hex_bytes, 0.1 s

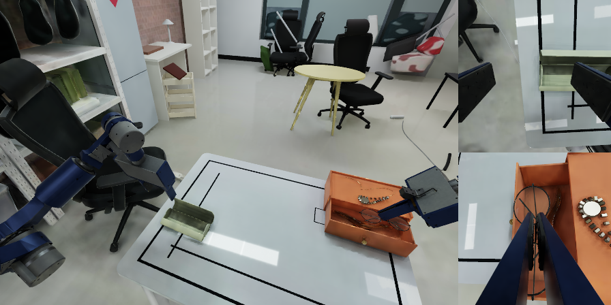R 464 536 403, -56 82 14, 36 8 93, 3. L -224 540 496, 10 97 22, 92 -1 -40, 86. Base. Camera 654, 0 61 80, 100 0 0

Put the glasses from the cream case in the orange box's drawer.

79281588A800800800FFF89C82B854800800800000800800800
